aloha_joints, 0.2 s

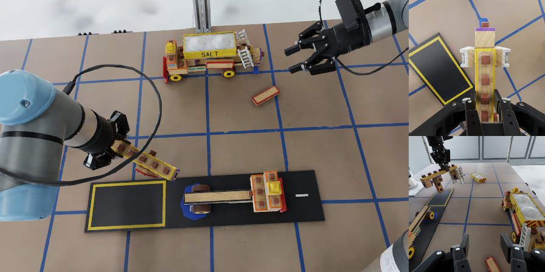R joints 71 -64 82 -76 -37 232, 642 -234 244, -4 86 -52, 100 5 0, 53. L joints -92 -80 -119 -62 86 -63, 430 201 219, 14 -9 -99, 86 -49 16, 31. Camera 197 -27 807, 40 4 -92, -3 -100 -6
[-1.612, -1.392, -2.080, -1.088, 1.494, -1.107, 0.36, 1.232, -1.124, 1.433, -1.329, -0.652, 4.044, 0.61]

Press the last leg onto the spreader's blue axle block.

[-1.612, -1.392, -2.080, -1.088, 1.494, -1.108, 0.00, 1.352, -1.074, 1.445, -1.570, -0.933, 4.114, 0.61]
